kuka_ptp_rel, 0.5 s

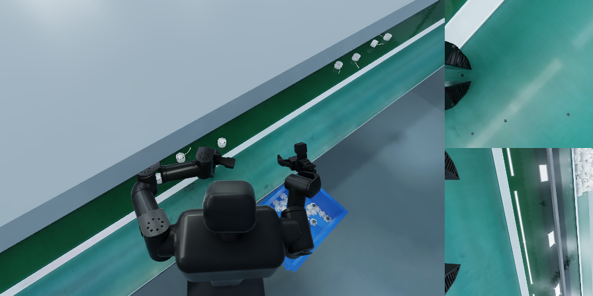R joints -2 -8 -16 -134 35 70 65, 479 -343 148, 80 20 -57, 27 -96 4, 94. L joints -70 26 -91 -102 -13 63 -76, 435 56 16, 1 -1 -100, -97 24 -1, 14. Camera -186 39 1308, 52 -3 -85, -5 -100 1

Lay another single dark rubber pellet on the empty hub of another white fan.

R: GRIP(94.4)
L: PTP_REL {A1 0.13, A2 -0.23, A3 0.20, A4 0.46, A5 -0.21, A6 -0.21, A7 0.25}
L: GRIP(13.0)
